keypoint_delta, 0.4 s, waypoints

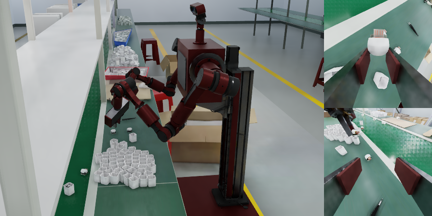R -277 733 2091, -37 49 -79, -91 0 42, 56. L -253 766 1848, -14 83 54, 53 -40 74, 26. Base. Camera 868, 0 34 94, 100 0 0

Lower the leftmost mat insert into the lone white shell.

R525505479463497507481498521 L497499454484473520530463561 B500500500
